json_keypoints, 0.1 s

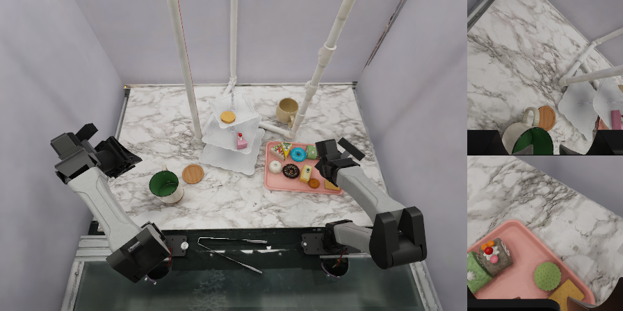R 246 -334 68, 45 -52 -73, -77 -64 -2, 58. L 210 344 243, 68 -23 -69, 31 -77 56, 32. Camera -167 42 961, 49 -1 -87, -1 -100 0
{"right": {"points": [192.3, -271.7, 155.2, 275.9, -308.9, 68.4, 216.5, -358.8, 67.2]}, "left": {"points": [128.4, 371.4, 325.8, 218.4, 323.9, 257.1, 202.3, 364.1, 228.0]}}

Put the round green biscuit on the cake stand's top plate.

{"right": {"points": [191.0, -273.0, 153.2, 273.7, -311.4, 66.1, 213.8, -360.7, 65.6]}, "left": {"points": [128.4, 371.4, 325.9, 218.6, 323.9, 257.3, 202.5, 364.2, 228.1]}}
